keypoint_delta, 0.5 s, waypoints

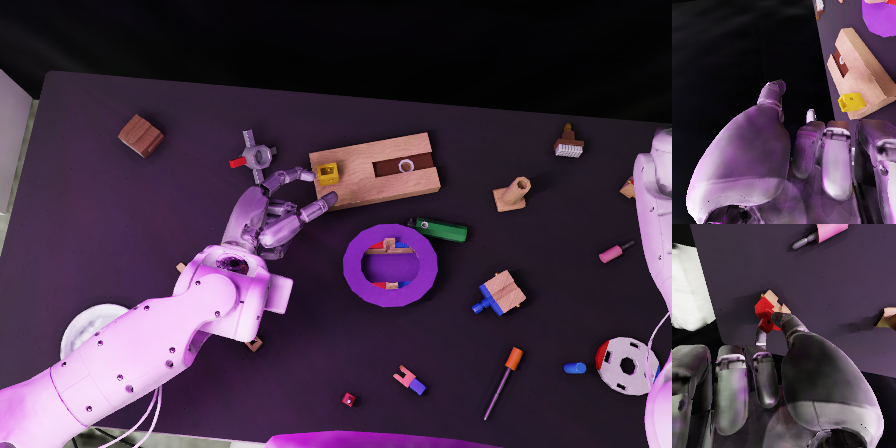R 517 888 311, 26 94 -22, -64 -1 -77, 20, tips -45 -81 197, -42 -108 197, -24 -78 97, -4 -79 90, 16 -86 80. L -23 787 255, 90 23 38, -43 64 63, 59, tips -51 67 197, -50 137 198, -24 82 99, -5 83 92, 16 87 82. Camera 953, 0 97 26, 100 0 0

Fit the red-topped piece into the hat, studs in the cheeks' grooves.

R499502500490500486515501517t504493497i502506497 L500500500498502503502497497t500500500i500499500
